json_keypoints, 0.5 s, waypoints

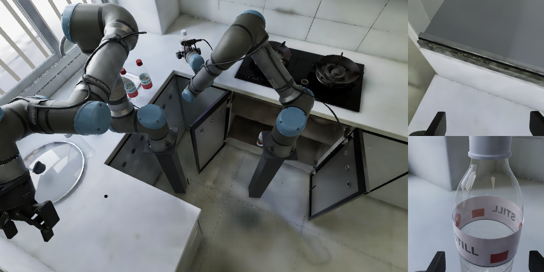R 603 228 838, 87 32 -39, 34 -94 0, 88. L -530 435 1175, -57 0 -82, 0 100 0, 87. Camera -563 1 1723, 52 7 -85, 7 -100 -4
{"right": {"points": [499.5, 190.0, 884.6, 584.9, 278.6, 838.1, 621.8, 177.5, 837.9]}, "left": {"points": [-460.6, 435.0, 1273.0, -529.5, 488.8, 1174.8, -529.6, 381.7, 1174.7]}}

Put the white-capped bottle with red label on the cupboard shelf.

{"right": {"points": [521.5, 198.0, 879.0, 607.0, 286.4, 832.4, 643.8, 185.5, 832.2]}, "left": {"points": [-460.6, 434.9, 1273.1, -529.5, 488.7, 1175.0, -529.6, 381.5, 1174.8]}}
